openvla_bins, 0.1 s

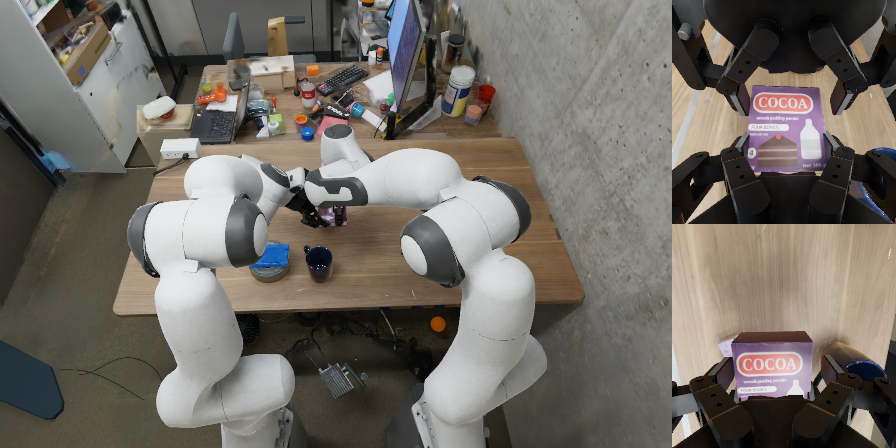R 6 -36 1222, 1 58 81, 5 81 -58, 85. L -32 -31 1232, 71 37 59, 5 82 -57, 64. Camera 1152, -1 -57 -82

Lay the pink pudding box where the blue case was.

128 128 128 128 128 128 254 117 129 128 128 128 128 72
